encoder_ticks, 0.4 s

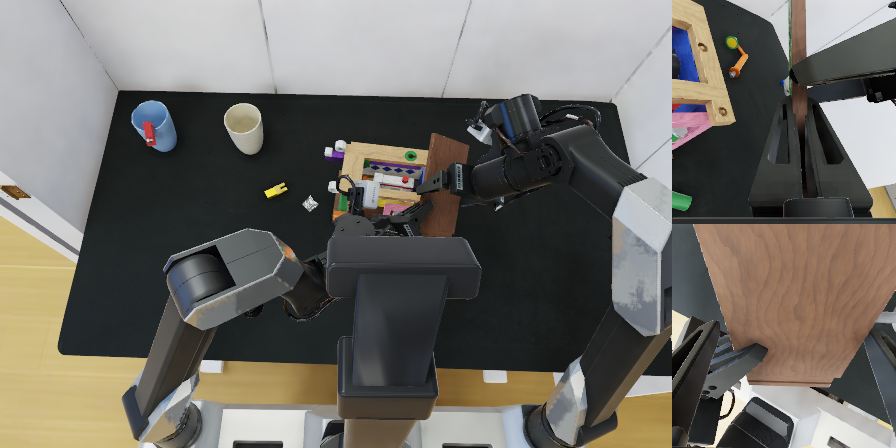R joints 23 102 -90 47 22 25, 335 -131 228, 14 55 -83, 5 -84 -55, 94. L joints -59 119 -49 -69 14 -43, 318 -98 227, 69 -71 -15, -38 -52 76, 8. Camera -30 40 968, 39 1 -92, 1 -100 -1
2308,3204,1019,2588,2295,2331,94,1374,3398,1490,1262,2204,1561,8

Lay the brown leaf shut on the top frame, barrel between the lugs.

2273,3186,926,2712,2312,2297,95,1374,3397,1490,1259,2204,1561,0
